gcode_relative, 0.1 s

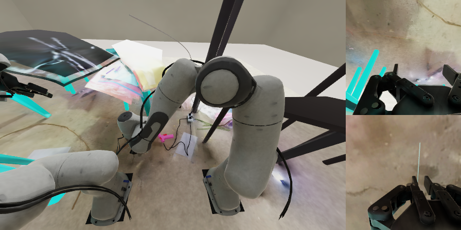R 203 205 18, -3 2 -100, -96 27 3, 21. L 350 651 376, 46 0 -89, 2 100 1, 88. Camera -106 2 697, 69 -6 -72, -5 -100 3

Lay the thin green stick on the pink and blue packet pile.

T1 G91 G1 X0.0 Y0.0 Z0.0 A0.0 B0.0 C0.0 S19.8
